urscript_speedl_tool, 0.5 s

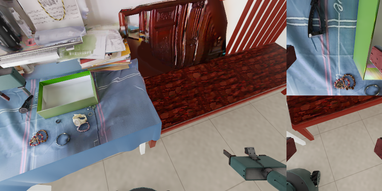R 408 623 143, -3 77 63, 100 2 2, 86. L -591 526 375, 0 100 0, 95 0 32, 81. Base. Camera 653, 0 81 58, 100 0 0

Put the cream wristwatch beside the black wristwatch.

speedl(in_tool([0.000, 0.000, 0.000, 0.00, 0.00, 0.00]), a=5) # right
rq_move(0) # right
speedl(in_tool([-0.018, 0.040, -0.051, 0.00, 0.02, 0.00]), a=5) # left
rq_move(17) # left
set_base([0.000, 0.000, 0.000])
